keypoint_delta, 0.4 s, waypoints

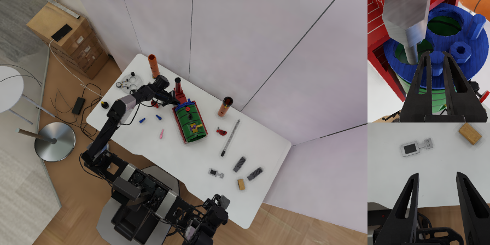R 164 1054 -84, 40 73 55, 81 0 -59, 37. L -36 1196 442, 74 66 -13, 67 -71 24, 14. Camera 1323, 0 97 26, 100 0 0

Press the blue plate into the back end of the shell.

R500500500496500503504500498 L503501490492509496510490503
